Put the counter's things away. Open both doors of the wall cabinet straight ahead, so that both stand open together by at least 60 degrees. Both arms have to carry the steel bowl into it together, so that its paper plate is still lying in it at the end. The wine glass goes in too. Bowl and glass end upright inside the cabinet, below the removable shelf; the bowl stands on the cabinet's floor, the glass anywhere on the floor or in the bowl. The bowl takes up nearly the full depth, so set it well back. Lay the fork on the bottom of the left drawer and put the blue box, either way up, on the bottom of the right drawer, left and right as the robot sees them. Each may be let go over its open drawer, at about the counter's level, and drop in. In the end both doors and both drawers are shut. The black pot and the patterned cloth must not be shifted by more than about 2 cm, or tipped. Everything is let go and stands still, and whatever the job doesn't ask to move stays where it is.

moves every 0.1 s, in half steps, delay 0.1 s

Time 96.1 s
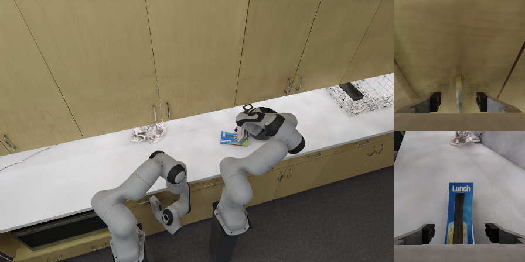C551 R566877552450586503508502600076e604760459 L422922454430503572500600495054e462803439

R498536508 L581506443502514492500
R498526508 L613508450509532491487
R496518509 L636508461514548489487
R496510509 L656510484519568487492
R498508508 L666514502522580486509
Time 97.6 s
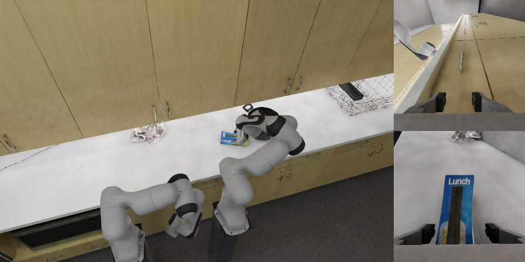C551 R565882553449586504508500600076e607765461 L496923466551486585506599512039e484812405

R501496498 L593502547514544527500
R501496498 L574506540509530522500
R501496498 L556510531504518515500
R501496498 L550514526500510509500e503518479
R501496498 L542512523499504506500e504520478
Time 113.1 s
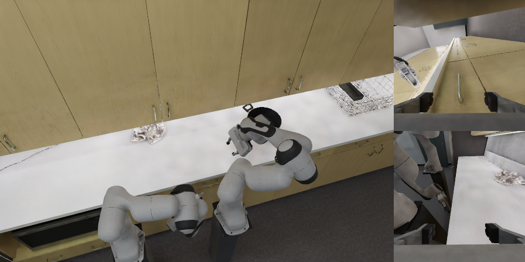C551 R550850503434571476469503595076e607753414 L509923463569496572492599514079e487811390

done
